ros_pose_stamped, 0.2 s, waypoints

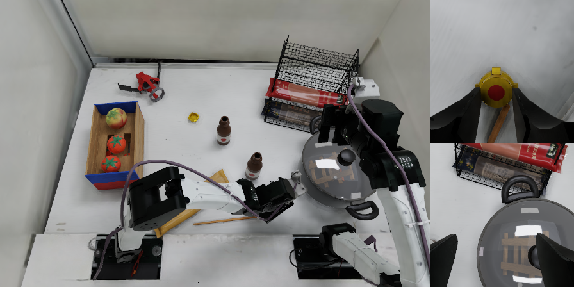R 271 -281 298, 87 1 -49, 3 -100 3, 79. L 127 -137 27, 28 -51 -82, -88 -48 0, 32. Camera -155 46 951, 49 -1 -87, 0 -100 1
right_pose: {position: {x: 0.2713, y: -0.2811, z: 0.2976}, orientation: {x: 0.864, y: 0.021, z: 0.503, w: 0.004}}
right_gripper: {position: 0.0791}
left_pose: {position: {x: 0.1272, y: -0.1370, z: 0.0269}, orientation: {x: 0.820, y: -0.486, z: 0.261, w: 0.156}}
left_gripper: {position: 0.0320}

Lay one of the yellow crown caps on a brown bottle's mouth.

right_pose: {position: {x: 0.2708, y: -0.2807, z: 0.2971}, orientation: {x: 0.864, y: 0.021, z: 0.503, w: 0.006}}
right_gripper: {position: 0.0796}
left_pose: {position: {x: 0.1232, y: -0.1370, z: 0.0749}, orientation: {x: 0.819, y: -0.489, z: 0.254, w: 0.158}}
left_gripper: {position: 0.0267}
